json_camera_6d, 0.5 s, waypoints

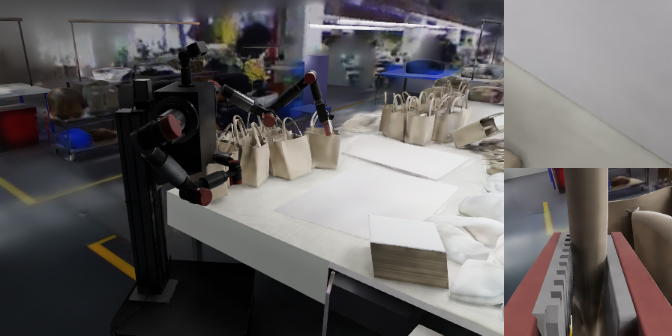R -252 -70 1818, -60 -17 78, 79 -5 60, 10. L 388 -189 1925, 31 91 27, -12 32 -94, 70. Camera 821, 0 -94 -34
{"right": {"position": [-0.252, -0.070, 1.818], "rotation": [0.064, -0.984, -0.168, 0.795, -0.052, 0.605], "gripper": 0.010}, "left": {"position": [0.388, -0.189, 1.925], "rotation": [0.942, -0.262, -0.211, -0.120, 0.323, -0.939], "gripper": 0.070}}

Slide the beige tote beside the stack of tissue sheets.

{"right": {"position": [-0.227, -0.059, 1.783], "rotation": [0.176, -0.959, -0.222, 0.768, -0.007, 0.640], "gripper": 0.000}, "left": {"position": [0.387, -0.188, 1.925], "rotation": [0.942, -0.262, -0.210, -0.120, 0.323, -0.939], "gripper": 0.070}}
